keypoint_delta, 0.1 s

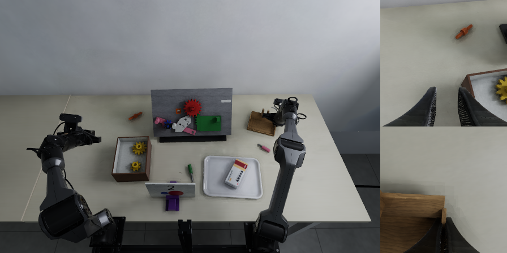R 435 1009 693, 8 97 24, 95 0 -31, 4. L -415 791 506, 10 70 70, 99 0 -14, 24. Camera 1030, -1 83 56, 100 1 0

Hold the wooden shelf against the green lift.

R500500500504500499496500501 L500500500495500501504500500
